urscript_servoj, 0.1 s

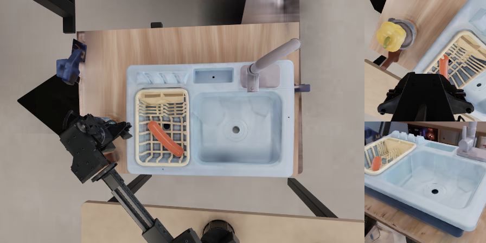R joints 37 21 -27 0 104 2, 290 214 137, -14 -8 -99, 57 -82 -1, 34. Camera 349 -6 739, -4 13 -99, -2 -99 -13
servoj([0.6399, 0.3602, -0.4752, -0.0030, 1.8161, 0.0274])
rq_move(73)

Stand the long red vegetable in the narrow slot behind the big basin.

servoj([0.5230, 0.2510, -0.2598, 0.0177, 1.7701, -0.1694])
rq_move(41)
